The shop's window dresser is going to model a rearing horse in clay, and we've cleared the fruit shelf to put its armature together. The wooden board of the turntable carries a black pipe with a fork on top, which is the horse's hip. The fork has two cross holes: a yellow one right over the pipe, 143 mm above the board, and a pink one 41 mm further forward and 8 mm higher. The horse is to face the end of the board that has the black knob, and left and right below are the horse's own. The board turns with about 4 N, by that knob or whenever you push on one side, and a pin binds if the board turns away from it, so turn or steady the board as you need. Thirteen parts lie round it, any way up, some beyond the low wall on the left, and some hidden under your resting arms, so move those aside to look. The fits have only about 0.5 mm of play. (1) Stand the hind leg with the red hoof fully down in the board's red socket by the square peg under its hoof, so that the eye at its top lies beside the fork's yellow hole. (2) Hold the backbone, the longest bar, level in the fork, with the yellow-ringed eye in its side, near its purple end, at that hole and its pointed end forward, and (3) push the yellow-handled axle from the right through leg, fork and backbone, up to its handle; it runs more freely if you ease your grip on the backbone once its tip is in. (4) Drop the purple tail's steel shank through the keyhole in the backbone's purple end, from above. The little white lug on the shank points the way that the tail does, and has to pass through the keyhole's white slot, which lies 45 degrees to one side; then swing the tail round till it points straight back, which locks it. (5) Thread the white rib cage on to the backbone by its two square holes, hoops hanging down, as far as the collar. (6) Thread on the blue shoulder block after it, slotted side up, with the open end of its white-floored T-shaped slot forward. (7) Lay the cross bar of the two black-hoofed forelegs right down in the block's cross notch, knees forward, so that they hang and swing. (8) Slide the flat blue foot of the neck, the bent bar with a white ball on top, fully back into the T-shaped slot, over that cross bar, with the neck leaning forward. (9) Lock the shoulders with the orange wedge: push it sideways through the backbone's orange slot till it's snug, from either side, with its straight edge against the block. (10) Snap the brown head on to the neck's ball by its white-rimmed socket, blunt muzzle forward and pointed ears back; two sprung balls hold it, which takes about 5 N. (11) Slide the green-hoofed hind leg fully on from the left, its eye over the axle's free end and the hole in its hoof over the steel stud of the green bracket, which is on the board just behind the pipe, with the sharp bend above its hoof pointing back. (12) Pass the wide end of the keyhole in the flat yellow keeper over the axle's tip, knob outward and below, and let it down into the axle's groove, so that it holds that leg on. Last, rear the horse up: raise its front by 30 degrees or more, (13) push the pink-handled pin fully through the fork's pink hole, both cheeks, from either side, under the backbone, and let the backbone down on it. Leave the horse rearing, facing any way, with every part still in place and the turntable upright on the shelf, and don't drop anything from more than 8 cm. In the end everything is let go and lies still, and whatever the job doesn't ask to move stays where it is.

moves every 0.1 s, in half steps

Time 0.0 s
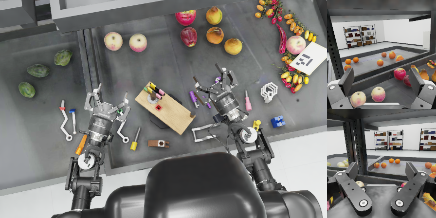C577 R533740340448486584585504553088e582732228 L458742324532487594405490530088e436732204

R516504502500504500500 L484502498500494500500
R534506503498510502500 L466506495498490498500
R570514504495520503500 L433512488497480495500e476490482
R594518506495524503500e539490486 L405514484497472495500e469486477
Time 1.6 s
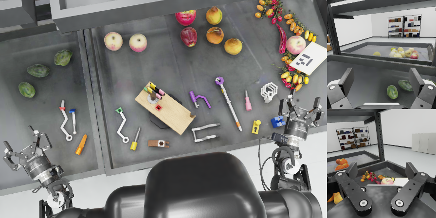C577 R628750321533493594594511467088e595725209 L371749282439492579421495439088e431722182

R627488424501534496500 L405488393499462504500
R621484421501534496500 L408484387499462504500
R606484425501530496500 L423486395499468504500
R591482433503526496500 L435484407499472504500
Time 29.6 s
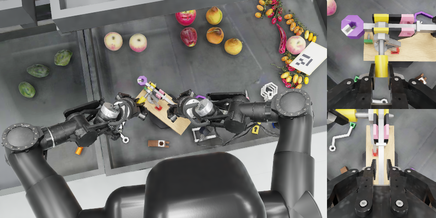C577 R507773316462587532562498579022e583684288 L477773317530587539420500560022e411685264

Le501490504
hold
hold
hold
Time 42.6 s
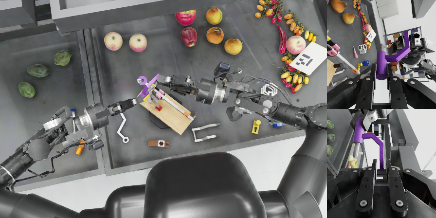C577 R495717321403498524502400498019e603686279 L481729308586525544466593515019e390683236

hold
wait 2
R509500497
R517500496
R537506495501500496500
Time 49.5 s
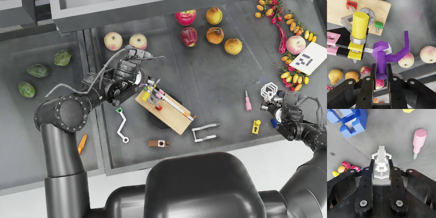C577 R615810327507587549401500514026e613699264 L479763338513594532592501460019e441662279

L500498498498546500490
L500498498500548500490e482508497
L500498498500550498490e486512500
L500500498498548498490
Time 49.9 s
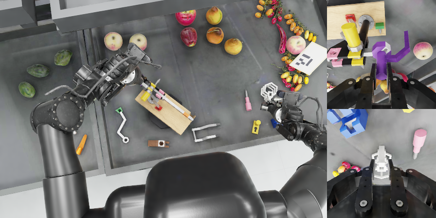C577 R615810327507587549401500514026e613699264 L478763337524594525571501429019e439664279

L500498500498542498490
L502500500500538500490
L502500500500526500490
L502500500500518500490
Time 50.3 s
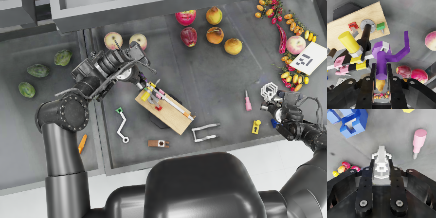C577 R615810327507587549401500514026e613699264 L478763337529594518552501414019e441665279

L502500500500508500490e492510499
Le490506499
hold
hold
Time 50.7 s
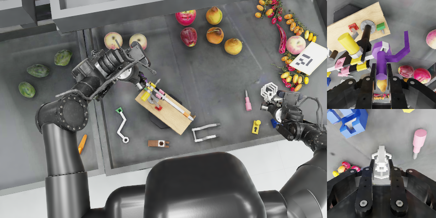C577 R615810327507587549401500514026e612700264 L479763337529594518550501413019e441666279

hold
R502506502 L500498500500500498514
R503512507 L500498500500500498509
R502522512 L500498500500500498507
R502530516
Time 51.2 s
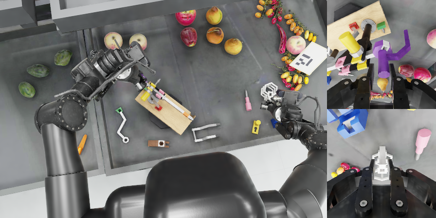C577 R615813329507587549401500514026e609703265 L479763337530594518550500413027e440666279

R502532516
R502530514
R503520509
R501510504
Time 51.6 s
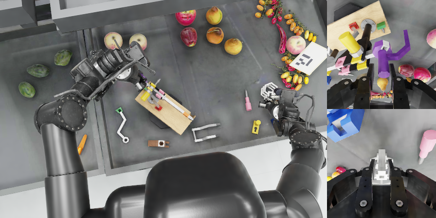C577 R616818331507587549401500513026e601710266 L479763337530594518550500413027e440666279

R502504500498500498474 Le492508499
R500502500498500500474 Le492508499
R500500500498500500486
R498502500500500500487
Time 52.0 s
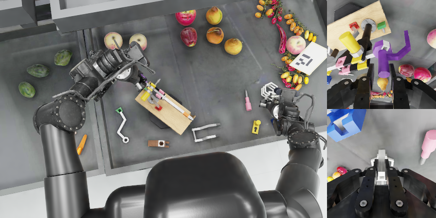C577 R616818332508587549401501514014e600711266 L479763337531594518550500413027e439667279

R498502500500500500487
R498500498500500500487
hold
hold
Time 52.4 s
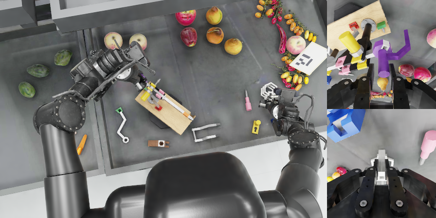C577 R616818331508587549401501514014e600710266 L479763337530594518550500413027e439667279

hold
hold
R500492498 L498494500
R500484498 L496488497
R495464495499504504490 L492470497
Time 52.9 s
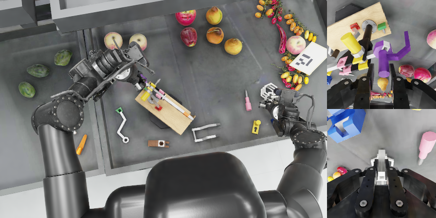C577 R615816330507588548401501514014e604707266 L478762336530594517550500413027e437666278

R489450492499508508490 L490456497501498496500
R470440483495518519490 L496442499501492482500
R453438475489528531490 L500436498500486472500
R432440468484538542490 L506432499501478456500
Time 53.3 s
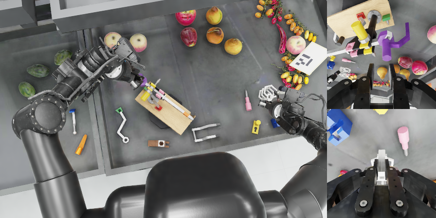C577 R607806325499591541406485531014e615696263 L478751335543588520555491417027e428661275

R418444464482546550490 L514430500501472441500
R411446458482550554490 L512436500498468435500e408530456
R414448453478552553490 L514438498498468433500e414544453
R414450453478550555490 L514436498498468431500
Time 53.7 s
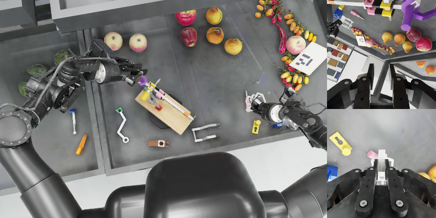C577 R588795316475592531437460567014e622689258 L482736336573560533561462431027e412665267

R412450454480550556490 L515438496496468431500
R416452453478552553490 L513438496496468431500
R416450453478552553490 L513440494496468431500
R416450451478552553490 L513448496497472439500e473566462
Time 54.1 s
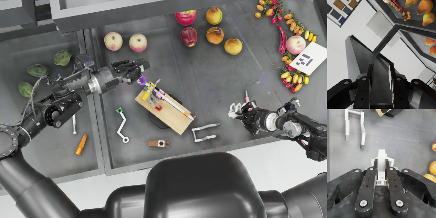C577 R569784307451581532487457589014e626687251 L486722336584519551549433444027e403675259

R415452449478552553490 L511458496498476449500e483566467
R415454449478550555490e511514451 L507470497497482463500
R415454447476550555490e508522449 L505482497498488475500
R414458451478550553490 L504490499500494488500
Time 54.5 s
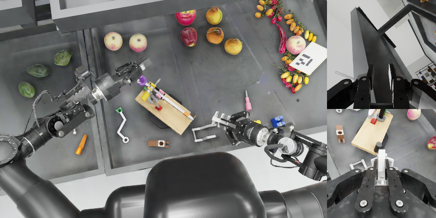C577 R551774298436563543537476590014e628690242 L487716335580501560538422450027e401684255

R414458455478546549490 L502498498
R426466467482534540490 Le497516491
R438474479487524530490 Le498518490
R460486494493514517490
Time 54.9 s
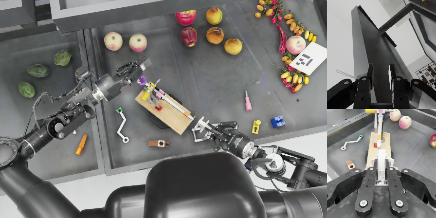C577 R538768293432552553560498580014e626697236 L487716335580500561538422450027e400686253

R476492500497506508490
R491496503 L502496502
R496496501
hold
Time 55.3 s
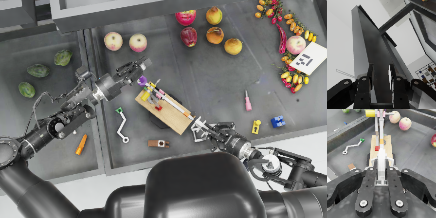C577 R536767293432551553562500579014e625698236 L487715335579499561538422450027e401686254

hold
hold
hold
hold
R498498498
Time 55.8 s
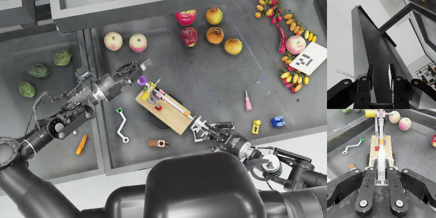C577 R536767293432551553562500579014e625698236 L487716335580500561538422450027e401686253

R500496498498498502490
R500496500496496501490
R499494506496498501490
R495496509498498502490
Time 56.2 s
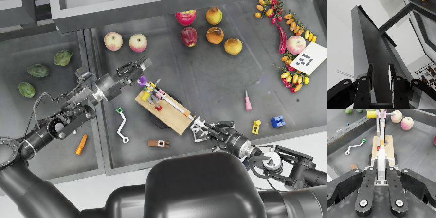C577 R535766293431551551560503580014e626698237 L487716335580500561538422450027e401686253

R489496508
R486498512
R482500513
R484500514
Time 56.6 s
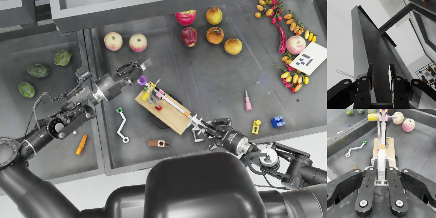C577 R532766295430551550560503580014e624699239 L487716335580500561538422450027e401686253

R488500512498500502490
R493500509
R493500507
R495500503
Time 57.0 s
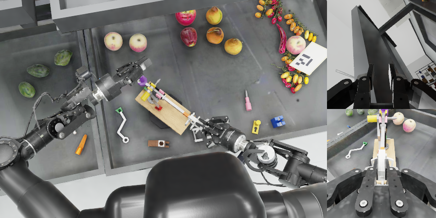C577 R530766297430551550560504580014e623701240 L487716335580500561538422450027e401686253

hold
hold
hold
R495500503
R491500507
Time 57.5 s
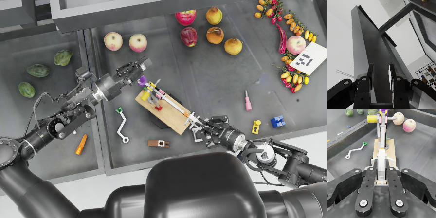C577 R530766297430551549560504580014e623702240 L487716335580500561538422450027e401686253

R482500515
R472502522
R463500529502502500490
R461500533
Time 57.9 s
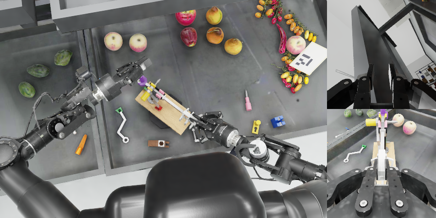C577 R524766302430551550560504580014e619706244 L487716335580500561538422450027e401686253

R459500532
R458498534
R456498534500500500490
R458500534
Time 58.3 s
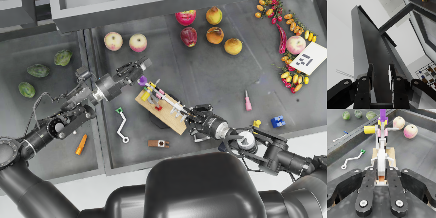C577 R515767308430552550560504580014e612711249 L487716335580500561538422450027e401686253

R459500532500502500490
R461500531
R468500526
R477500521
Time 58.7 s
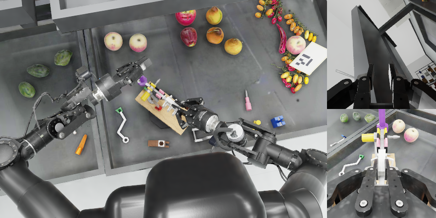C577 R508767314431552551561504579014e606715253 L487716335580500561538422450027e401686253

R486500512
R493500507
hold
hold
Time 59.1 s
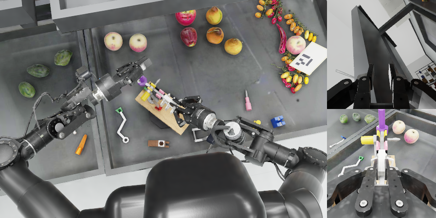C577 R507767315431552551561504579014e605716255 L487716335580500561538422450027e401686253

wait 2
R500500500500500498514
R500500500500500498510
R500498500500500500507
hold
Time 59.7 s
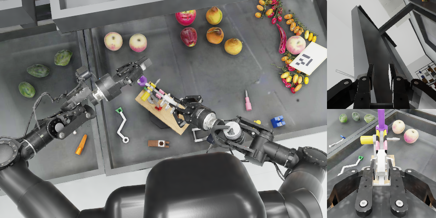C577 R507767315431552551561504579023e605715255 L487716335580500561538422450027e401686253

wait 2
R505496495
R511494492
R529488482
R542482476498502498500
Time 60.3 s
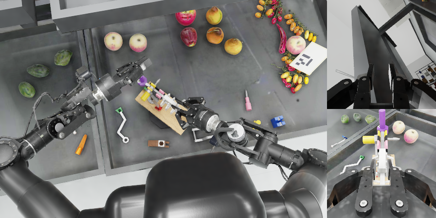C577 R510764313431552551561504579023e609713252 L487716335580500561538422450027e401686253

R568486468493506495500
R588492463491510493500
R615512463488514488525
R629526465484516487525
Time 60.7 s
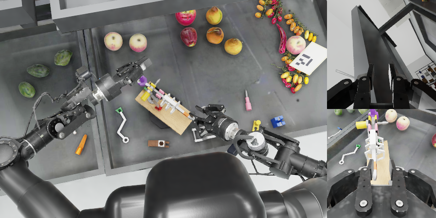C577 R529764306438559551567507574038e620703245 L487716335580500561538422450027e401686253

R640540472482518485516
R641548479482520485500
R642556485482520483500
R642560487480520483500
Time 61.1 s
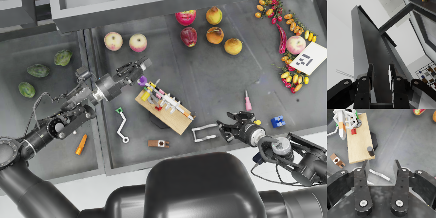C577 R557774301452572550578509562047e628691238 L487716335580500561538422450027e401686253

R641562493480520483500
R640562495482520483500e509482483
R640562497482520485500e504494486
R640566495480520485500
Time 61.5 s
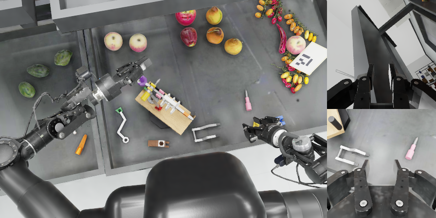C577 R585786300466583545586508550047e630688235 L487716335580500561538422450027e401686253

R640566499482520483500
R635564500482520483500
R630566499482520485500
R625566505484520487500
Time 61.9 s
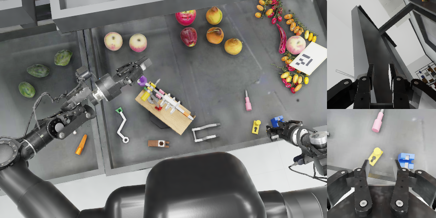C577 R613800300481591537593504536047e628692238 L487716335580500561538422450027e401686253

R596562506487514490500
R573556509489512490500
R539542508493508495500
R519528509
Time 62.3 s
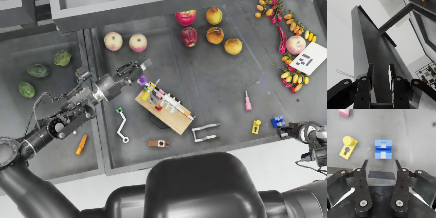C577 R626810301489594532596502529047e623700243 L487716335580500561538422450027e401686253

R505514505
R502504502
hold
hold
R500508502
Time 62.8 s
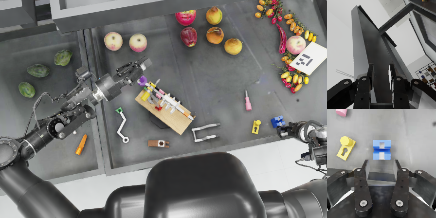C577 R626811302489594532596501529047e621702244 L487716335580500561538422450027e401686253

R499514506
R497524510
R496532514
R494532513
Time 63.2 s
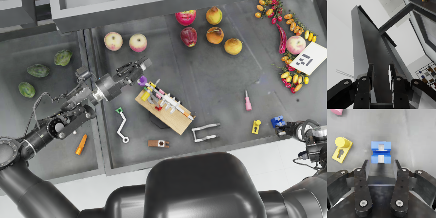C577 R626817303489594532596502529047e617707248 L487716335580500561538422450027e401686253

R494530513
R499520510
R499512506
R502504502502500500460
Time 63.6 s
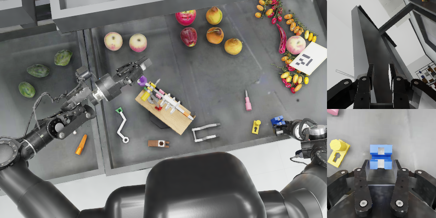C577 R625820305489594533596501529042e611711252 L487716335580500561538422450027e401686253

R500502500502500500460
R500500498500500500464
R500500498500500500464
R500500498500500500464
